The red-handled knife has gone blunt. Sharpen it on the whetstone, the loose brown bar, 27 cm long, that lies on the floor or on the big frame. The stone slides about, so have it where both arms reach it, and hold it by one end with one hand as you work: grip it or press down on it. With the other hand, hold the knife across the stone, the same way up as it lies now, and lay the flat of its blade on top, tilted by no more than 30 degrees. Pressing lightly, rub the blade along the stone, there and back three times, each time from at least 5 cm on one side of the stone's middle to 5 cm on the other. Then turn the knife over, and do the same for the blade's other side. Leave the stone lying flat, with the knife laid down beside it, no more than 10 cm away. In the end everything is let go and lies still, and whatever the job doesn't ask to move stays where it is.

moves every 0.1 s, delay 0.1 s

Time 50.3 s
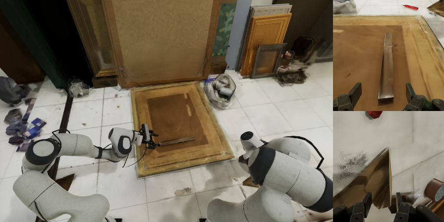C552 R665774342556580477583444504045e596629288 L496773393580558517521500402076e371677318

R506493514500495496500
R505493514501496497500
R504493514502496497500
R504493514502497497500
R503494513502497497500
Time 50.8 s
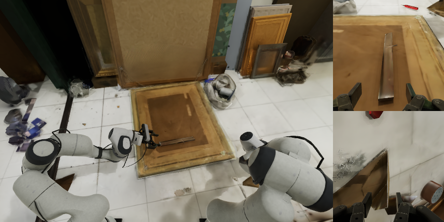C552 R666774342557579478582443508045e596630288 L496773393580558517521500402076e371677318

R502495512502498498500
R501497508
R500499504
hold
hold
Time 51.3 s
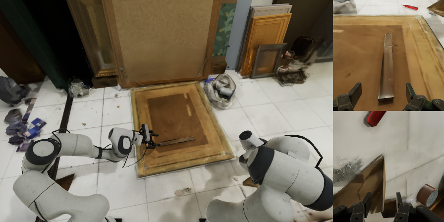C552 R667772345559578480580441509045e596630289 L496773393580558517521500402076e371677318

hold
hold
R501504499
R502506499
R507513499500500500496
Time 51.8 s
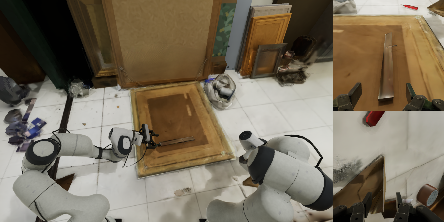C552 R667772345560578480580441509045e596630289 L496773393580558517521500402076e371677318

R510519499
R509517500
R510518501501500501495
R510516502501500501495
R510514502
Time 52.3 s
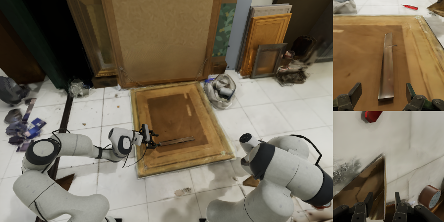C552 R669777344560577480580440509038e599632293 L496773393580558517521500402076e371677318

R509512501
R508510501
R507509500
R507509500
R507508500
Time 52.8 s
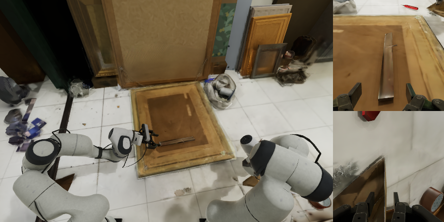C552 R672781344560577480580440509036e602634296 L496773393580558517521500402076e371677318

R506507500501500501495
R506506500501500501495
R504505500501500501484
R503503500501500501489
R502502501501500502490
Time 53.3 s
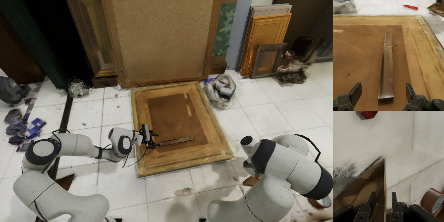C552 R673783343560577480579440509024e603635297 L496773393580558517521500402076e371677318

R502501501
R502501501
R502501500
hold
hold
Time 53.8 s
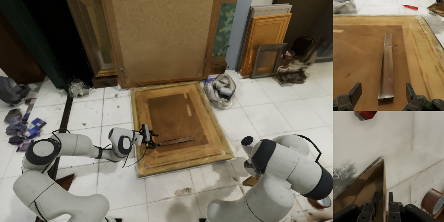C552 R674784343560578480580440508019e603635297 L496773393580558517521500402076e371677318

hold
R498500501
R498500501499499500493
R499500501499500500493
R500500500499500500494
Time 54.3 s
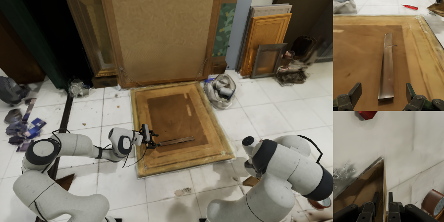C552 R674784344559578481580441508016e604635297 L496773393580558517521500402076e371677318

hold
hold
hold
hold
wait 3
R499499499500501500495
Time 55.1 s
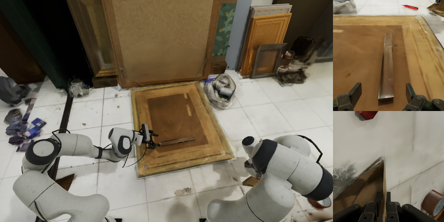C552 R674784344559578481580441509012e604636297 L496773393580558517521500402076e371677318

R499499500500500500495
R499499500500500500495
hold
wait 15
R500499500500500499493
R500499500500500499493
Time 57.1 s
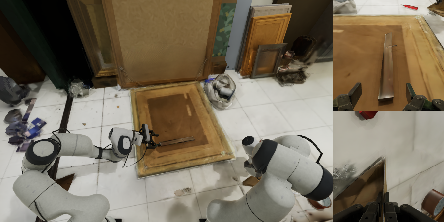C552 R674784343559578480581441509007e604636297 L496773393580558517521500402076e371677318

R500499500500500500494
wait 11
R500500501
R501499503
R503496507
R505493512
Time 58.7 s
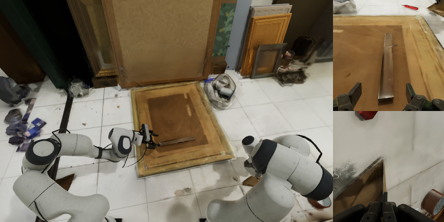C552 R674783344559578480581441508002e604635297 L496773393580558517521500402076e371677318

R511492514500501499499
R516493514
R523496511500502499499
R529499508500503499499
R534503505499504500499
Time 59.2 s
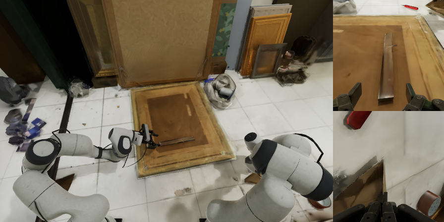C552 R678780347559578480580441507002e604636297 L496773393580558517521500402076e371677318

R538508503499505500499
R540511502499505500499
R539514502499505500499
R530514502499503501499
R526514502499503501499
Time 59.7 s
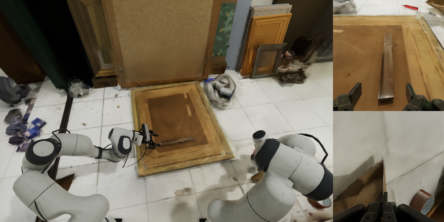C552 R690778347558578477580440503002e607637298 L496773393580558517521500402076e371677318

R523513501
R522512501500502500499
R518512501
R515514500
R513515500500501501499
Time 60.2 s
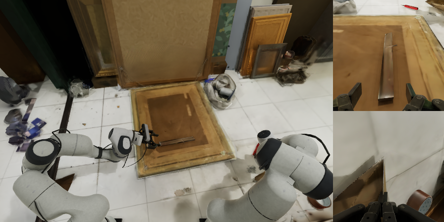C552 R696778346558578475580440501002e610640299 L496773393580558517521500402076e371677318

R513516499
R512517498
R510519498
R508519499
R507518501
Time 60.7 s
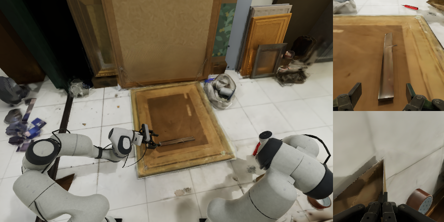C552 R698779345557577474580440500002e611641300 L496773393580558517521500402076e371677318

R506516503
R507514504
R507512504
R507512504
R507512504
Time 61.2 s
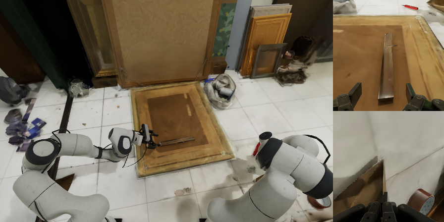C552 R698781344557578473581441500002e612641300 L496773393580558517521500402076e371677318

R506511503
R505509502
R504505502
R502501501
hold
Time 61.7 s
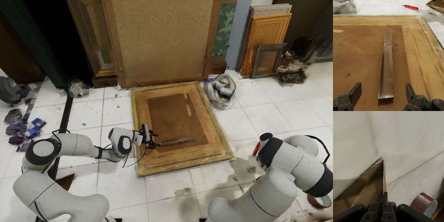C552 R700784345557578474581442500002e614643302 L496773393580558517521500402076e371677318

R498498500
R498498499
R498499499
R498499499
R498499499
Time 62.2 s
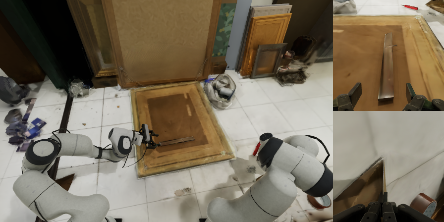C552 R700784345557578475581441500002e614643302 L496773393580558517521500402076e371677318

R498499499
R498499499
R498499499
R498499499
R498499499
R498499499
R498499499
R498499499
R498499499
R498499499
R498499499499501500516
R498499499499501500516
R499498499499501500516
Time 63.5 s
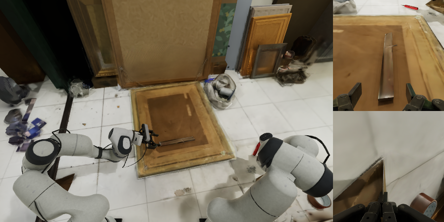C552 R700784345557578475581441500009e614643302 L496773393580558517521500402076e371677318

R499498500
R500497501
R500497501
R500498500
hold
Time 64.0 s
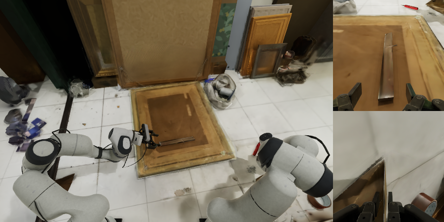C552 R700784345557578475581441500018e614643302 L496773393580558517521500402076e371677318

hold
hold
hold
R501500501500499500516
R501500501500499500516
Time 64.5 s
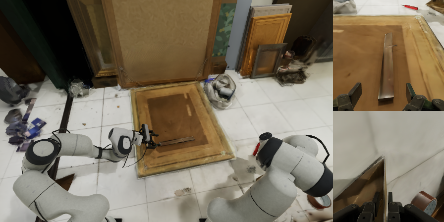C552 R699784345557578473581441499019e614643302 L496773393580558517521500402076e371677318

R501500501500499500514
hold
hold
hold
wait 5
R499497502
